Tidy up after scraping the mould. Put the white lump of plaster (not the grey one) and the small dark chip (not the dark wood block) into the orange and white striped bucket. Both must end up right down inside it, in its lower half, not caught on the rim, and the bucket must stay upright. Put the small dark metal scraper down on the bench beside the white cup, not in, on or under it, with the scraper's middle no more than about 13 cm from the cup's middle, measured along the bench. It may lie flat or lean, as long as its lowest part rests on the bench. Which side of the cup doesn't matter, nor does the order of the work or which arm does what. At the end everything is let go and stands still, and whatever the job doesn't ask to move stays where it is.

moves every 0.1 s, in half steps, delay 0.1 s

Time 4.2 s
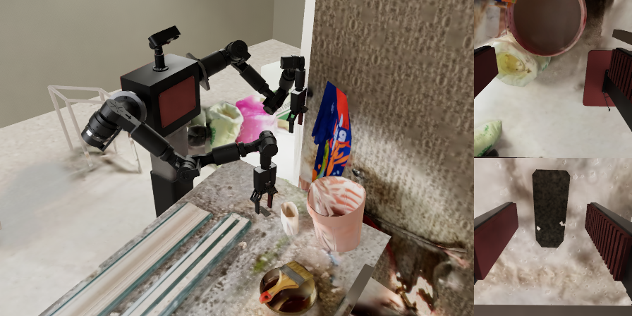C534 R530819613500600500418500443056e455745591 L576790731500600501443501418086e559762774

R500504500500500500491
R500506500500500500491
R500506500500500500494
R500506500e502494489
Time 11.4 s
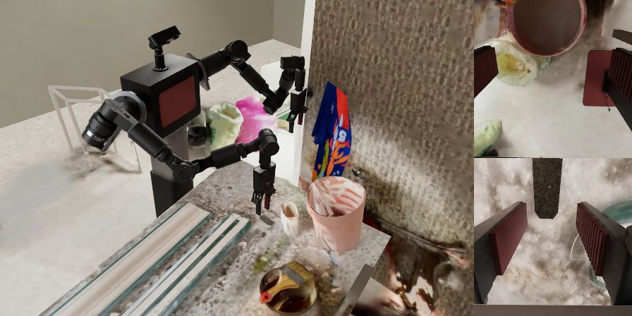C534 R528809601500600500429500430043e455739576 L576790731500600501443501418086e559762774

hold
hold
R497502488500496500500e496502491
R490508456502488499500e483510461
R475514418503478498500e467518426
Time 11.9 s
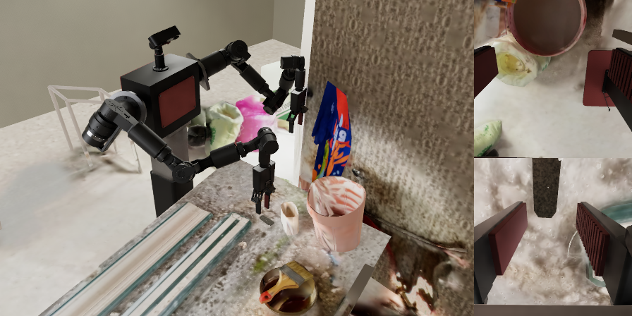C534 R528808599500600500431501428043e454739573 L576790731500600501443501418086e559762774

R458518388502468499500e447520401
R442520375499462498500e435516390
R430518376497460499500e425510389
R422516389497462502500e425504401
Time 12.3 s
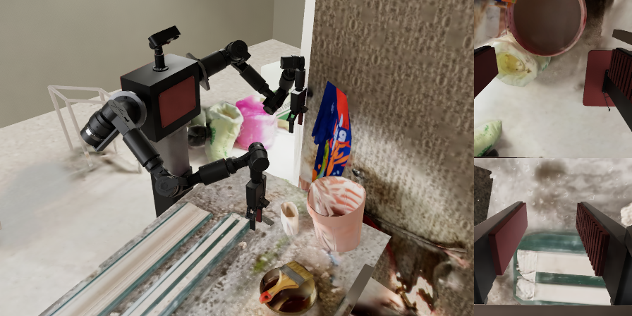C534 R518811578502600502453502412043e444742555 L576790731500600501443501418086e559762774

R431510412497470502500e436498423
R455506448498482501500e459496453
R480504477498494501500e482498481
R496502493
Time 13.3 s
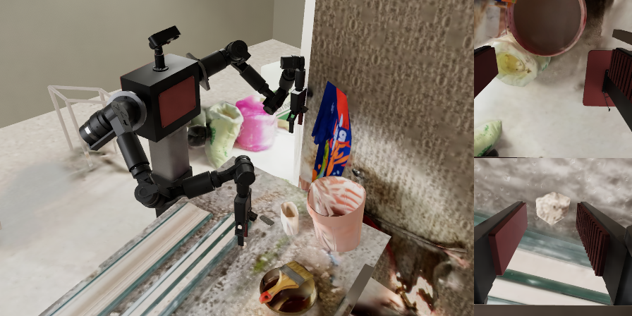C534 R507815562501600500471500404043e432743541 L576790731500600501443501418086e559762774

R501522502e499510506
R498504501
hold
hold
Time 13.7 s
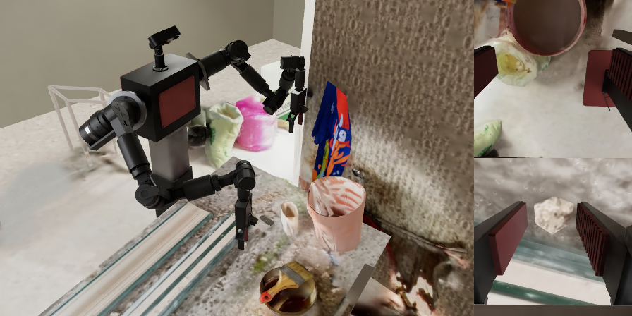C534 R507819562500600500471500404043e432745542 L576790731500600501443501418086e559762774

hold
R500502500500500500507
R499504498500500500507
R499502498500500500506
R502502499
R502504499
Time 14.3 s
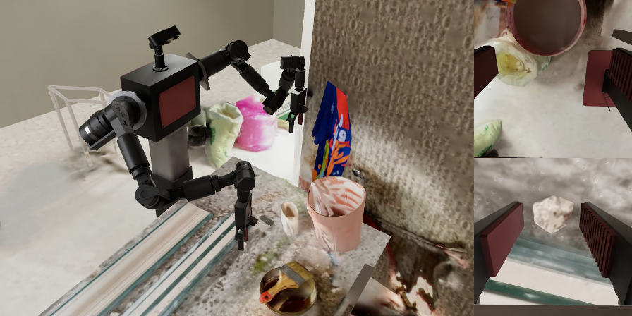C534 R507819562500600500471500404049e432745542 L576790731500600501443501418086e559762774

R500504500
R500504500
R500504500
R500506500
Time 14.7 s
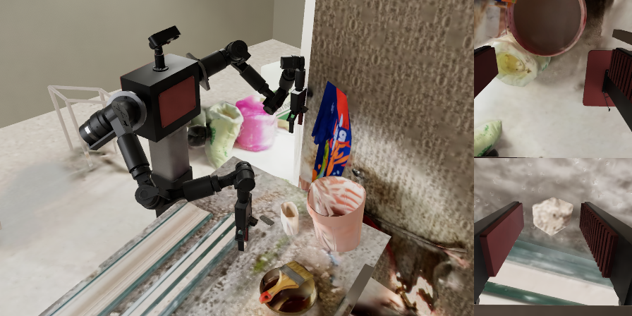C534 R507820562501600500471500404049e432745542 L576790731500600501443501418086e559762774

R500506500
R500504500
R500504500
R500506500
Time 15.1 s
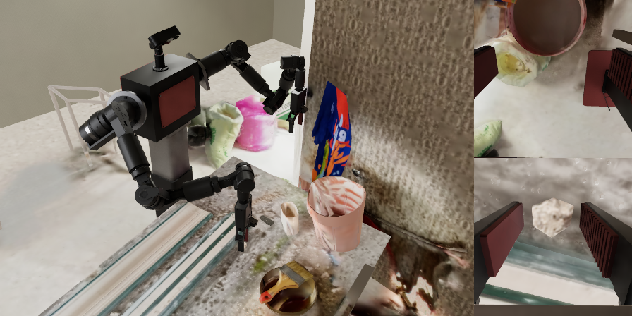C534 R507821562501600500471500404049e431745542 L576790731500600501443501418086e559762774

R500500500
R500500500
R500500500
hold
R500496500500500500496
R500494500
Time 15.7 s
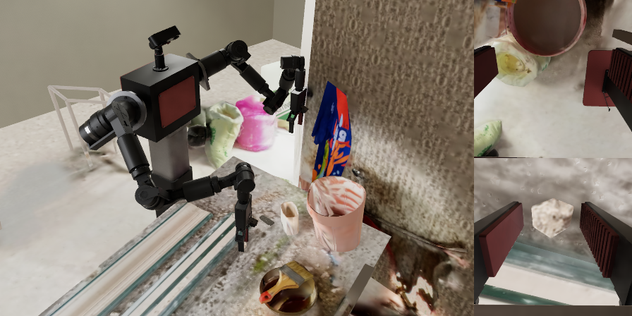C534 R507821562501600500471500404050e431745542 L576790731500600501443501418086e559762774

R500494500500500500495
R500496500500500500491
R500498500500500500491
R500500500500500500491
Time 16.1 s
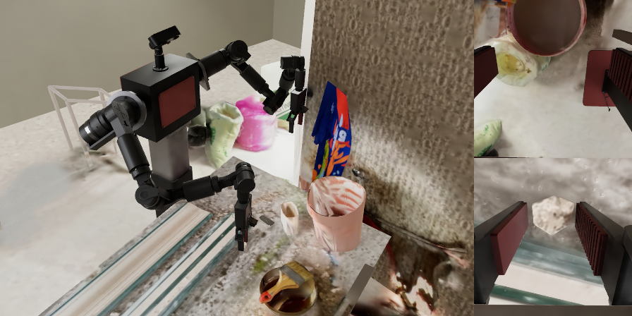C534 R507821562500600500471500404039e431745542 L576790731500600501443501418086e559762774

R500500500500500500491
R500500500500500500491
R500500500500500500493
R500500500500500500495
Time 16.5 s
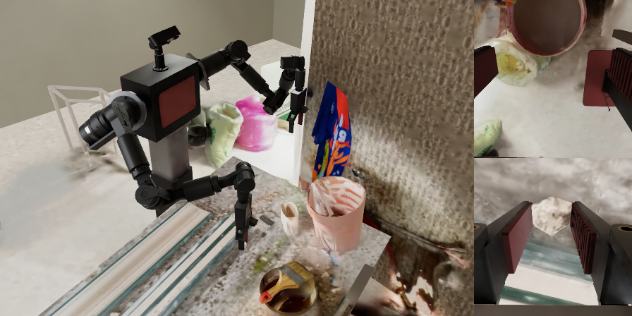C534 R507820562500600500471500404033e432745542 L576790731500600501443501418086e559762774

R500500500500500500495
R500500500500500500506
hold
hold
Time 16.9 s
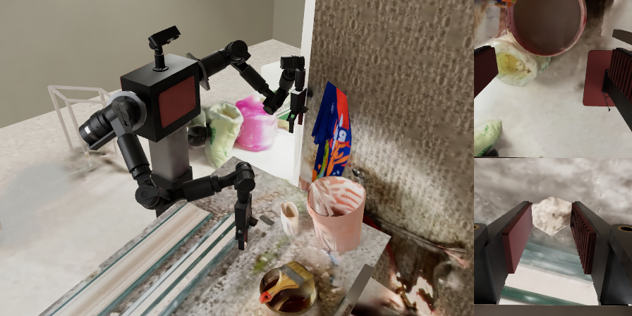C534 R507820562500600500471500404033e432745542 L576790731500600501443501418086e559762774

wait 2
R500492500
R500482500
R511450502
R519422504
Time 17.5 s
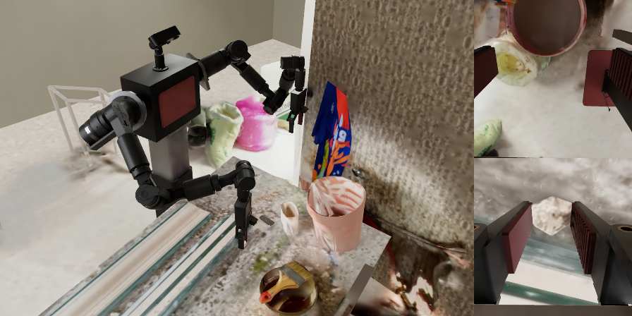C534 R507818562500600500471500404033e433744542 L576790731500600501443501418086e559762774

R542408508
R558404511
R539440507
R512482504
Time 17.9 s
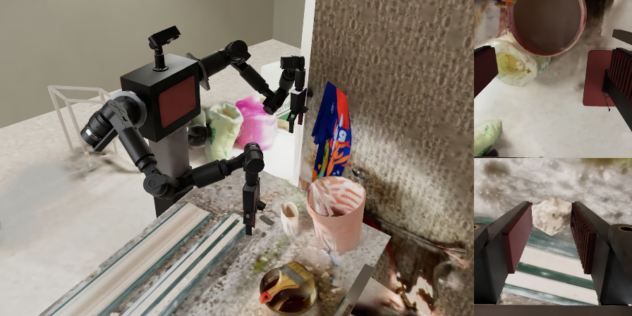C534 R515800563501600500471500404033e441735544 L576790731500600501443501418086e559762774

hold
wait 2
R511494498501500497500e504498502
R544478490500504490500e512492511
R586456478499510481500e526484521
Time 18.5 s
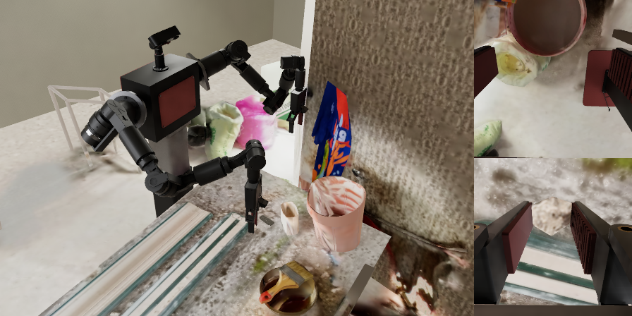C534 R518798563502600500470500404033e444733546 L576790731500600501443501418086e559762774

R621434464499514474500e539474532
R638416455499518470500e545464542
R644404448499520467500e550456548
R640398446500518468500e551448555
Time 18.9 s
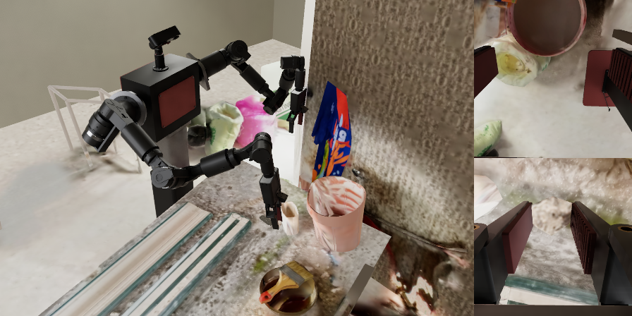C534 R543784554521598497461506408033e451727553 L576790731500600501443501418086e559762774

R624406455501514473500e552438562
R607418469500512478500e548434567
R589434488499506484500e543428570
R574450517499498488500e537426572
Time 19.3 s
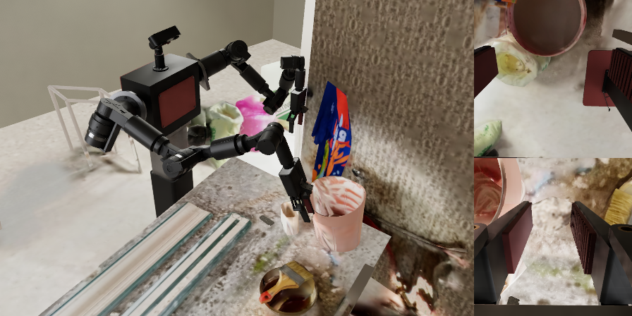C534 R568766543538592493454512412033e461714565 L576790731500600501443501418086e559762774

R564464544497490492500e528422570
R551478572496482498500e522422568
R543484589493478500500e514424563
R537486605493474500500e508434558
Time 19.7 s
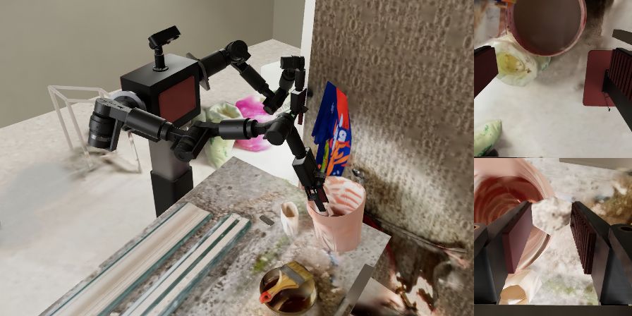C534 R580760552543590493463511408033e467700579 L576790731500600501443501418086e559762774

R530486608494472499500e503446551
R521486599494474499500e500462543
R515488579494480499500e500472532
R509492549497488499500e500484517
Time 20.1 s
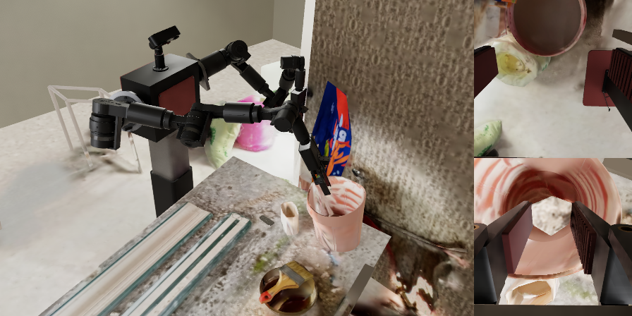C534 R586757572544590497481506402033e468689589 L576790731500600501443501418086e559762774

R505496518e499492506
R502498503
hold
hold
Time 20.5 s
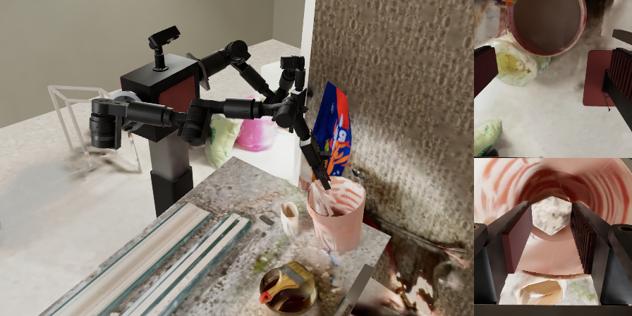C534 R587757577544590498485505401033e468686591 L576790731500600501443501418086e559762774

hold
R508512502501500497500e501508502
R529546504500498493500e504530502
R550588502498496487500e507554500
R559622508499496484500e507574503
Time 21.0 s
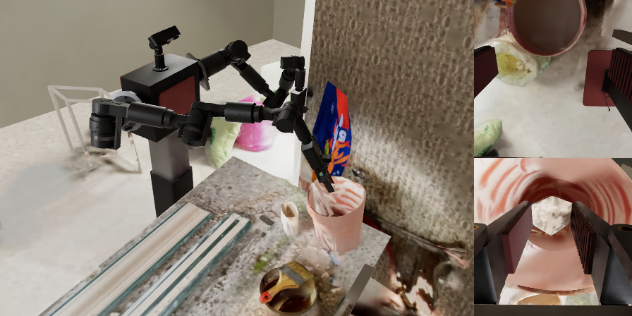C534 R592762576549587498486505401033e468691590 L576790731500600501443501418086e559762774

R556638508502498482500e504584502
R546642500499500481500e501586504
R532632500500504483500e495582503
R518604495498504487500e494560502
